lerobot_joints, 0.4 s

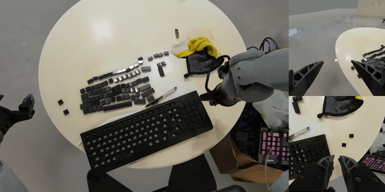R joints -133 33 97 -128 153 12 -40, 293 -280 69, 13 -2 -99, -19 -98 0, 17. L joints 91 -81 -116 -117 27 51 -62, 464 308 147, 79 -21 -57, -28 -96 -3, 79. Camera 105 24 798, 36 -11 -93, -30 -96 0
{"right_j1.pos": -132.6, "right_j2.pos": 32.6, "right_j3.pos": 97.3, "right_j4.pos": -127.7, "right_j5.pos": 152.7, "right_j6.pos": 11.8, "right_j7.pos": -39.7, "right_grip.pos": 21, "left_j1.pos": 90.5, "left_j2.pos": -81.3, "left_j3.pos": -115.9, "left_j4.pos": -117.3, "left_j5.pos": 27.4, "left_j6.pos": 50.8, "left_j7.pos": -62.2, "left_grip.pos": 100}

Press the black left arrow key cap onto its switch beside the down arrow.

{"right_j1.pos": -136.4, "right_j2.pos": 31.7, "right_j3.pos": 97.2, "right_j4.pos": -121.5, "right_j5.pos": 152.6, "right_j6.pos": 12.2, "right_j7.pos": -37.4, "right_grip.pos": 20, "left_j1.pos": 90.5, "left_j2.pos": -81.3, "left_j3.pos": -115.9, "left_j4.pos": -117.3, "left_j5.pos": 27.4, "left_j6.pos": 50.8, "left_j7.pos": -62.2, "left_grip.pos": 100}
